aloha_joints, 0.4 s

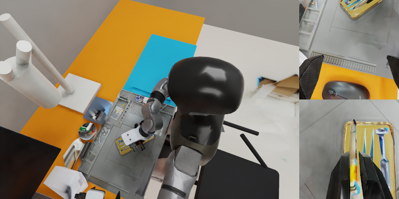R joints -50 -12 62 -17 91 52 -65, 192 98 36, 39 48 -79, 77 -64 0, 10. L joints -18 104 -48 23 -65 -35 -79, 194 280 125, 14 -66 -74, -98 -20 0, 81. Camera 65 201 746, 17 -42 -89, -94 -35 -1
[-0.311, 1.821, -0.832, 0.405, -1.130, -0.611, -1.382, 0.99, -0.880, -0.207, 1.090, -0.291, 1.590, 0.901, -1.142, 0.12]

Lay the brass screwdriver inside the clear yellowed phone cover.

[-0.311, 1.821, -0.832, 0.405, -1.130, -0.611, -1.382, 1.00, -0.848, -0.212, 1.139, -0.245, 1.487, 0.868, -1.058, 0.07]
